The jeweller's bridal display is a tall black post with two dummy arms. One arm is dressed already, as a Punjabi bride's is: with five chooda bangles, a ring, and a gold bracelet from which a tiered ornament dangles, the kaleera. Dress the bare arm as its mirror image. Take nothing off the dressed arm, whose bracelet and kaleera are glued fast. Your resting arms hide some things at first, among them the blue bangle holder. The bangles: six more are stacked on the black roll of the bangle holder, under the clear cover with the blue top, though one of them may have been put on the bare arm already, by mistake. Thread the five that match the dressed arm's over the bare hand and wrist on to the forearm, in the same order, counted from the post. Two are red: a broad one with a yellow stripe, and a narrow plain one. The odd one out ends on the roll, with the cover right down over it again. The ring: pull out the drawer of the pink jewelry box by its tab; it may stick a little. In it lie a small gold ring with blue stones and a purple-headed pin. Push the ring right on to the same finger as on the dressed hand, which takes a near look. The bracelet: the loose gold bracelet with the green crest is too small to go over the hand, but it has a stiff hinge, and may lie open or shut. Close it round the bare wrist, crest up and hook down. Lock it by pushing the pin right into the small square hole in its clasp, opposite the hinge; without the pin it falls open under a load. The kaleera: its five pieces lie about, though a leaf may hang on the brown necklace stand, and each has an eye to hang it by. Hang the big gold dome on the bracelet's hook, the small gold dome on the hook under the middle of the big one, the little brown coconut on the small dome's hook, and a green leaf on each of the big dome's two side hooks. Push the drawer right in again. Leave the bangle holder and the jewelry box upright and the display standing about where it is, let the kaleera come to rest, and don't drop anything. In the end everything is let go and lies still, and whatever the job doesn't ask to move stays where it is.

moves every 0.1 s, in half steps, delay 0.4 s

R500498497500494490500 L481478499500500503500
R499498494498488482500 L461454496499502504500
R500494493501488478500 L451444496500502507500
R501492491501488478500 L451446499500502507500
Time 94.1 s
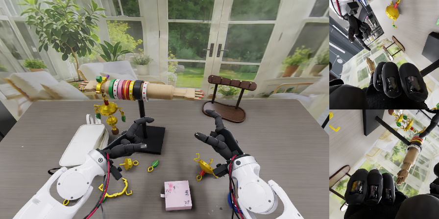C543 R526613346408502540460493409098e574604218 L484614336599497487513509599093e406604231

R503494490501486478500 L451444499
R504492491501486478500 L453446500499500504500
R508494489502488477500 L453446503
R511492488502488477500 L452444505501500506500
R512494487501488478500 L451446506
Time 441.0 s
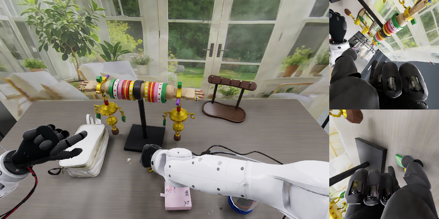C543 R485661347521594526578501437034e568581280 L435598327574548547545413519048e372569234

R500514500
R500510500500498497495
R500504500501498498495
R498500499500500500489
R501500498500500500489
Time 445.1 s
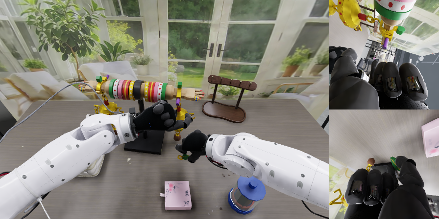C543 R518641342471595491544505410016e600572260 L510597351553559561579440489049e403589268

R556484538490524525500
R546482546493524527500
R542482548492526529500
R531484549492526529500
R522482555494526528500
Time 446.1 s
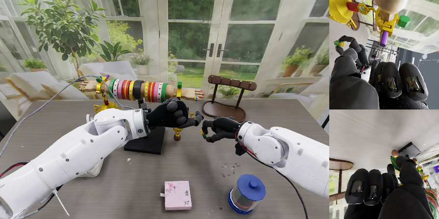C543 R536633360429571498505502400016e601573257 L515597352552559561581442487049e408588271

R493496520499508509500
R493494517500508507500
R494496515501508508500
R495496514501508508500
R495498514500506507500
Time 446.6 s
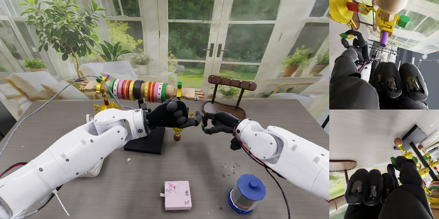C543 R535631368420560506492500400016e597576259 L515597352552559561581442487049e407588271

R496496512499504504500
R498496506
R499496504
R500496503
R500496503
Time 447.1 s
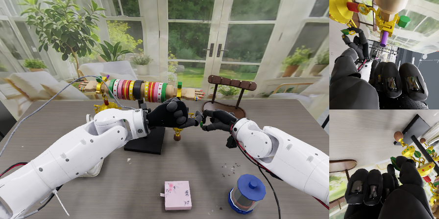C543 R534631371418556511486499401016e596578260 L514597352552559561581442487049e407588271

hold
hold
hold
hold
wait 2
R494502501497500500500
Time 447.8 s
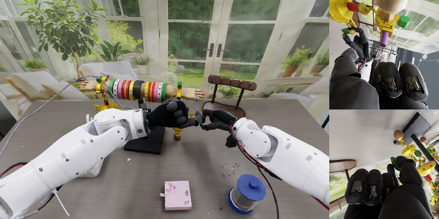C543 R534630371417555511486499401016e595578261 L514597352552559561581442487049e407588271

R486502502493498500500
R478500504
R476498505
R477502501
R480506500
R483508500
R487506501
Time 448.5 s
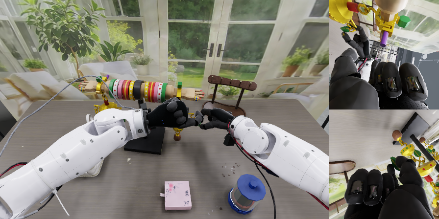C543 R532630372417556509486496401016e594578262 L514597352552559561581442487049e407588271

R494510501
R497514500
R497512498
R497508498
R498506496
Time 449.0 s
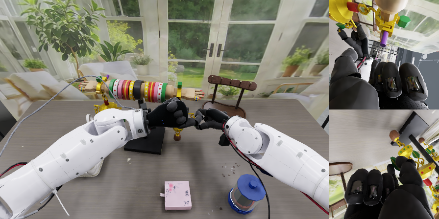C543 R528631373417555509487496401016e592580263 L514597352552559561581442487049e407588271

R498504496
R498504496
R498504496
hold
hold
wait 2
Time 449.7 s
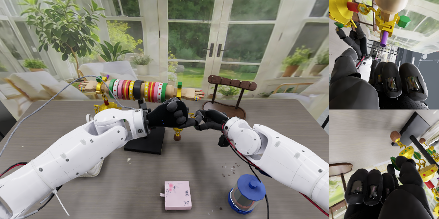C543 R528633373417556509487496401016e592580263 L514597352552559561581442487049e407588271

hold
hold
R500500500500500500520
R500500500500500500520
R500500500500500500511
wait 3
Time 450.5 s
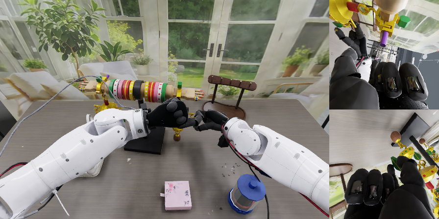C543 R528633372417556509487496401028e592580263 L514597352552559561581442487049e407588271

hold
R520496500
R535494496
R544494497
R526496499
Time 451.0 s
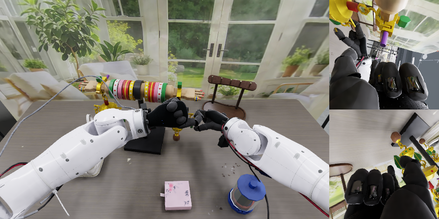C543 R528633372417556509487496401029e592580263 L514597352552559561581442487049e407588271

R520496500
R518498498
R523498499
R520498500
R520498500
